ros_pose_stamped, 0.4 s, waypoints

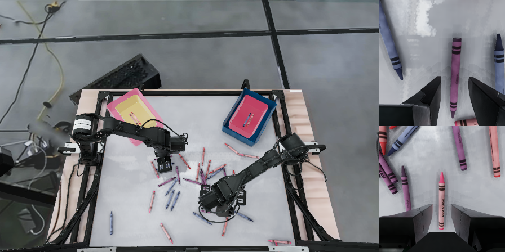R -171 -129 21, 0 -1 -100, -14 -99 1, 26. L 13 129 21, 0 0 -100, -98 -21 0, 26. Camera -296 10 1036, 42 0 -91, -1 -100 0
right_pose: {position: {x: -0.1706, y: -0.1287, z: 0.0205}, orientation: {x: 0.997, y: -0.072, z: 0.000, w: 0.006}}
right_gripper: {position: 0.0257}
left_pose: {position: {x: 0.0129, y: 0.1293, z: 0.0212}, orientation: {x: -0.777, y: 0.629, z: 0.001, w: 0.000}}
left_gripper: {position: 0.0256}

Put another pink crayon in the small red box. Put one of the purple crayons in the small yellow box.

right_pose: {position: {x: -0.1704, y: -0.1288, z: 0.0122}, orientation: {x: 0.997, y: -0.072, z: 0.000, w: 0.006}}
right_gripper: {position: 0.0000}
left_pose: {position: {x: 0.0127, y: 0.1290, z: 0.0139}, orientation: {x: -0.777, y: 0.630, z: 0.000, w: -0.002}}
left_gripper: {position: 0.0000}
